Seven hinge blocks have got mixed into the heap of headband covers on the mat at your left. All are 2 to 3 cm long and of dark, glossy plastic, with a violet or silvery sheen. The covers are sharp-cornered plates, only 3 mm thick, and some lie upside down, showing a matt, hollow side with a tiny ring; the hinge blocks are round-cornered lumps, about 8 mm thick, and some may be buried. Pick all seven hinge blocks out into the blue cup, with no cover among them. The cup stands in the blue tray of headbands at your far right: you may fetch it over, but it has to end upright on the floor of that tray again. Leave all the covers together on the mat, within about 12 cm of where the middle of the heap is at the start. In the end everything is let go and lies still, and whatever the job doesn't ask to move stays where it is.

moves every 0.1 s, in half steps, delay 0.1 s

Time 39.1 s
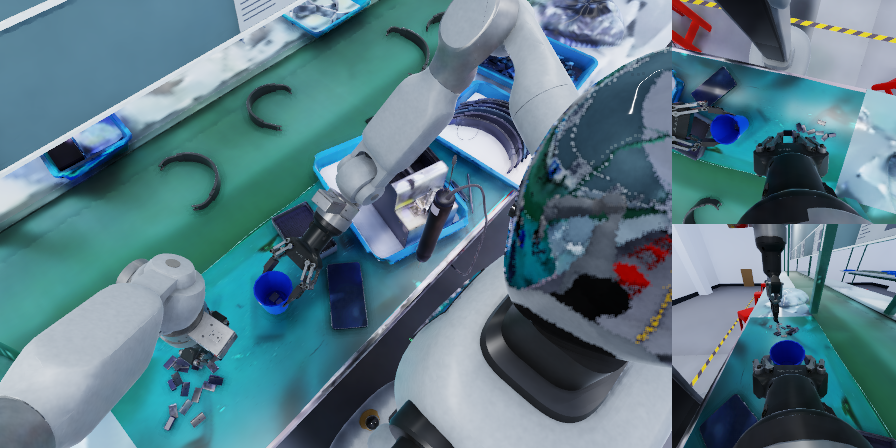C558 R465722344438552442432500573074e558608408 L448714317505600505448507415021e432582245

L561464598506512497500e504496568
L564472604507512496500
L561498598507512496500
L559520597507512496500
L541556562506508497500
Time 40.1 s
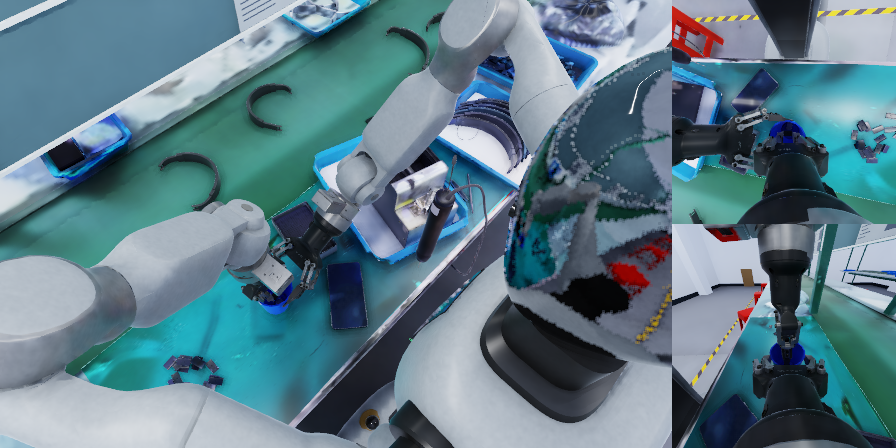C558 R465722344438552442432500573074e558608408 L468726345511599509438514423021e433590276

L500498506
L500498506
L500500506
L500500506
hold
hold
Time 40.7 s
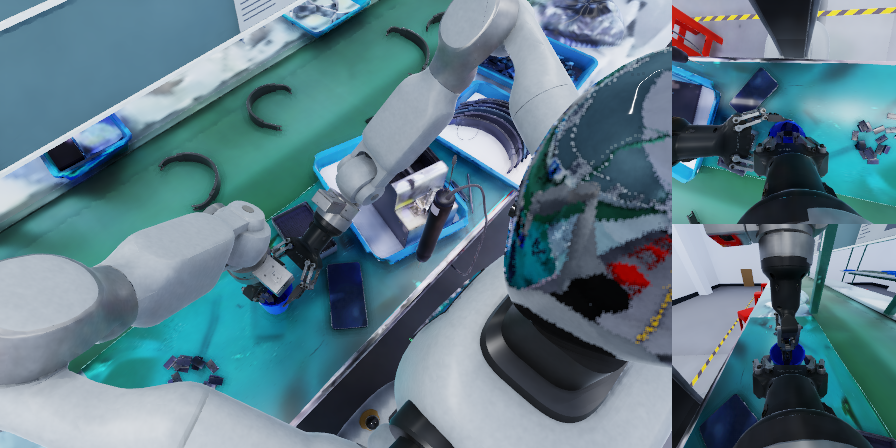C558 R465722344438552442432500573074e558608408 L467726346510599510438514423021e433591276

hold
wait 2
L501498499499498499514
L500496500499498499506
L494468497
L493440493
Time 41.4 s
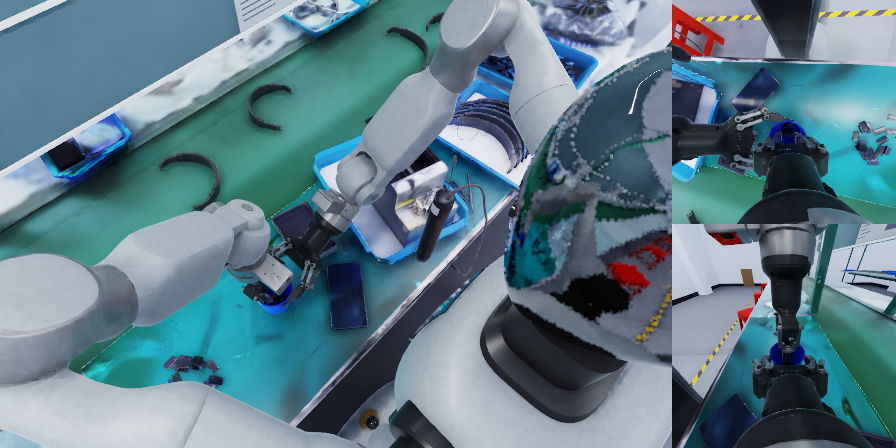C558 R465722344438552442432500573074e558608408 L468724346511599509439514422028e433589273

L480422478500514503500
L470422459499528504500
L451456439500546506500
L438492420499562507500
L435522401496562507500
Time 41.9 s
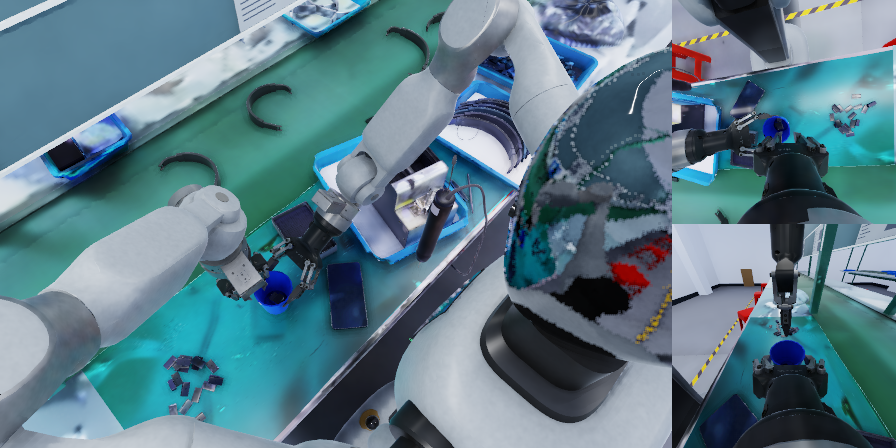C558 R465722344438552442432500573074e558608408 L457711334508599506415510448028e432582258

L432532401497560506500
L432548395496554504500
L430554394497548503500
L423552389494548506500
L425556388496548504500e502506446
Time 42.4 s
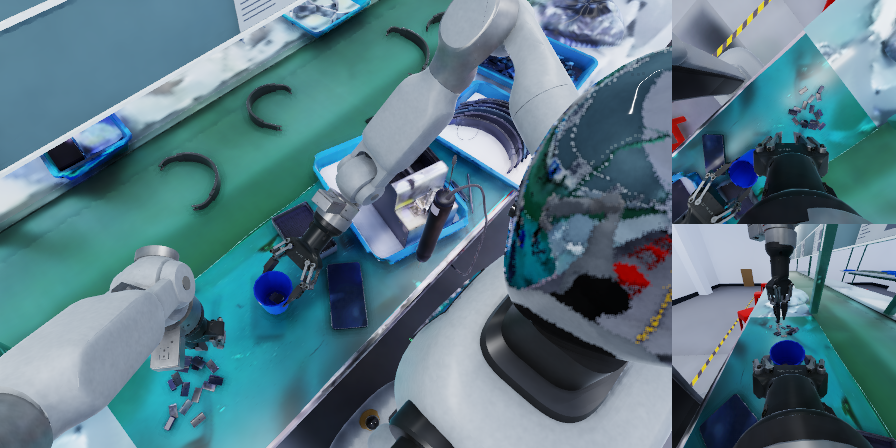C558 R465722344438552442432500573074e558608408 L437722309503600502400503498028e431584241

L426554392496548504500e509492467
L425552394496546504500
L439542416497534503500
L454532436499524501500e506486511
L474516469500512503500e505484518
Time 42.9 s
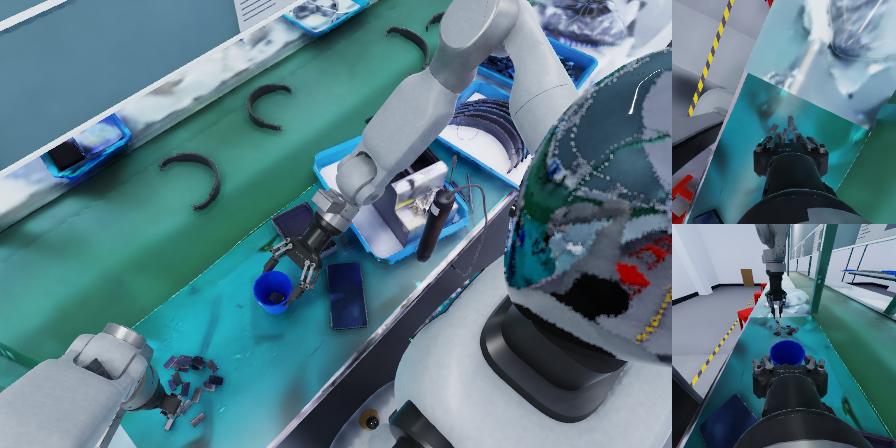C558 R465722344438552442432500573074e558608408 L421734288501600500407501537028e431584234

L487504485
hold
hold
hold
L497508492500500500490
L493514487499502499490
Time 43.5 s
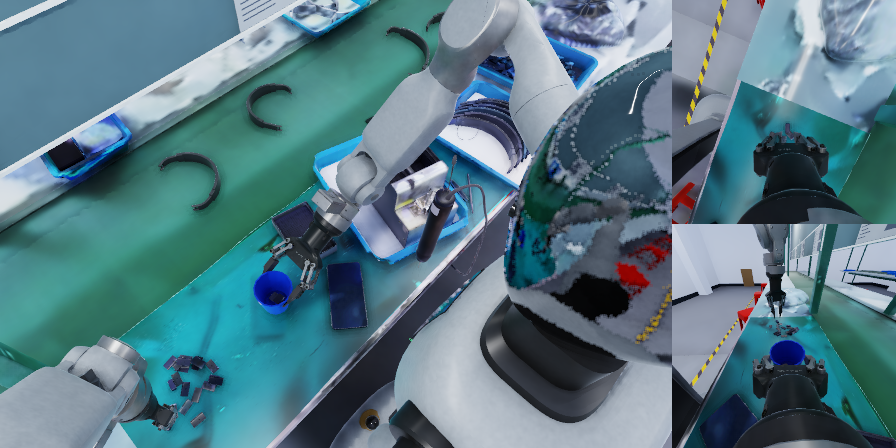C558 R465722344438552442432500573074e558608408 L419734286499600499407499538025e432583236

L496520490499502499493
L496522496
L500520500
L497516503
L499512504
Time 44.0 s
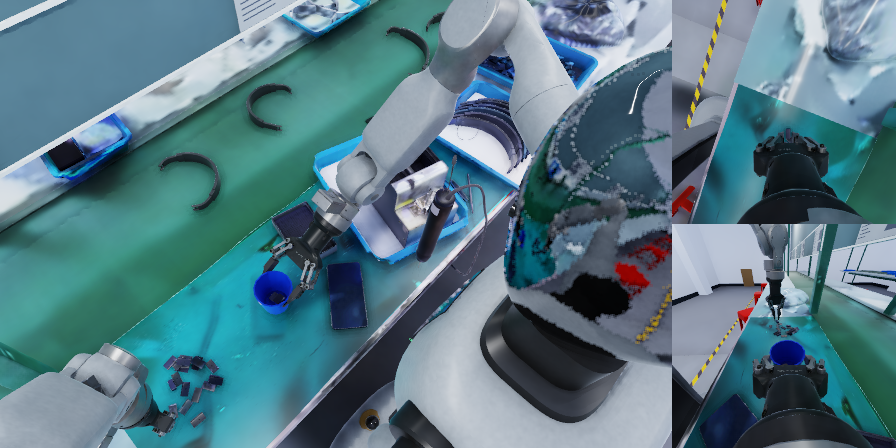C558 R465722344438552442432500573074e558608408 L419739284500600498408501538018e430585237

L499508504
L500504503
hold
hold
hold
L500500503503500500490
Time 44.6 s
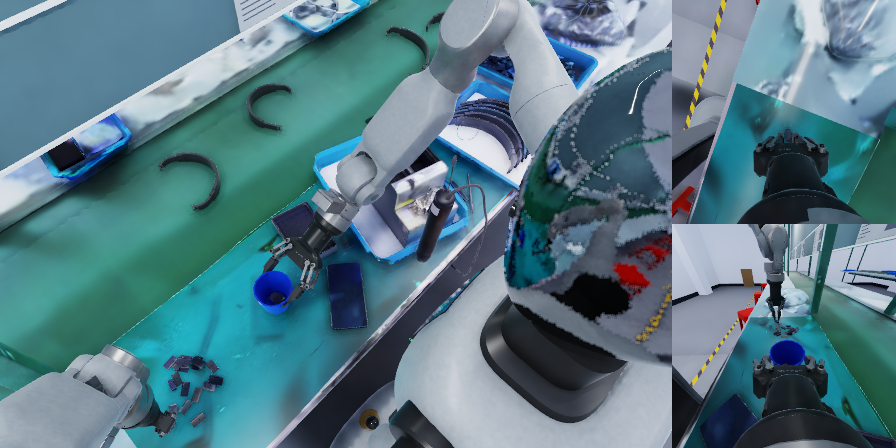C558 R465722344438552442432500573074e558608408 L419740284500600498408500538018e430586238

L499500501501500501490
L500500500500500500494
hold
hold
hold
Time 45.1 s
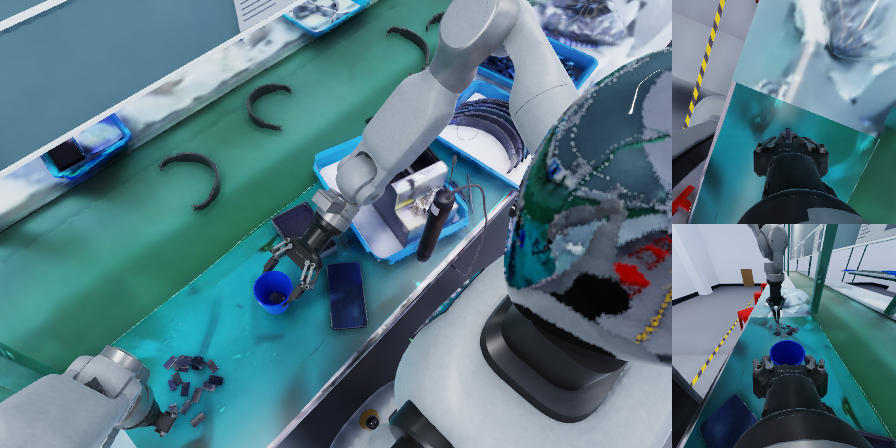C558 R465722344438552442432500573074e558608408 L419740284500600499408500538011e430585237

L500488500
L500476500
L500454500
L500440497
L499460499
L500488497
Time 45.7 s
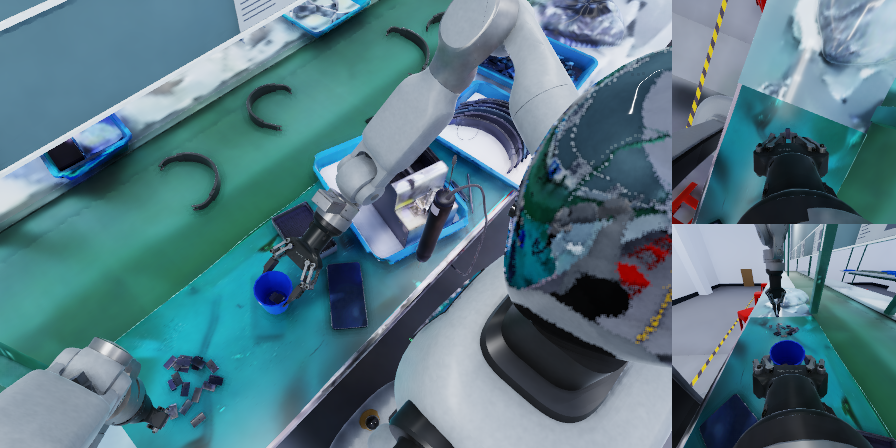C558 R465722344438552442432500573074e558608408 L418730285499600500408499538011e433580234

L503502494
hold
hold
L527484529499482499500
L553470560500466497500
L569458587504464496500
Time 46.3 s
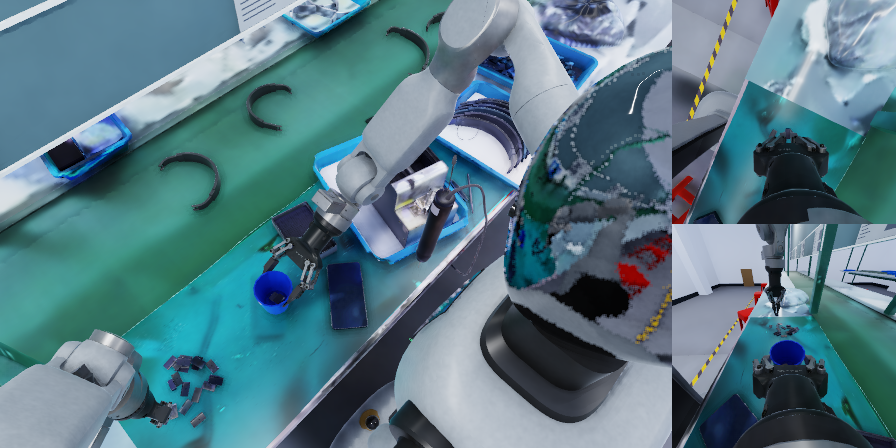C558 R465722344438552442432500573074e558608408 L424727290501600499403501525011e434578236

L573458585503460494500e512468562
L573458588503458494500e521452585
L568456585500460497500
L569458584499458496500
L572458587501458496500e545448591
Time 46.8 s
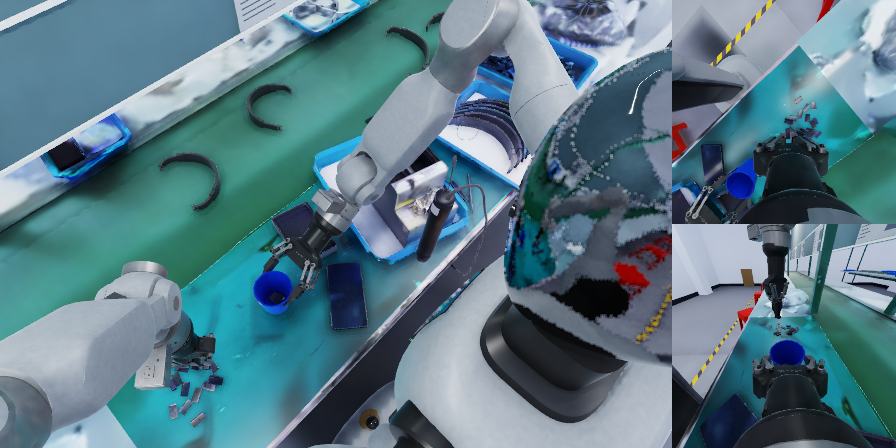C558 R465722344438552442432500573074e558608408 L443716312506600501402506483011e439571251

L568462585501454496500e558444595
L561462584500450497500
L561474584501448496500
L562482588503446497500
L555504576501446496500
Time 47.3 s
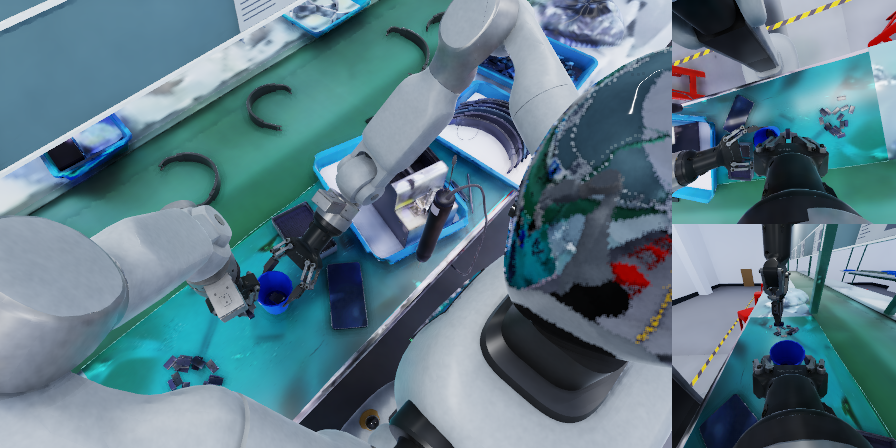C558 R465722344438552442432500573074e558608408 L461709334510599506422512438011e449564272

L549522564501448496500e481538540
L530554541500472497500e448568530
L524578527501494496500
L512570514
L506552508e468556516
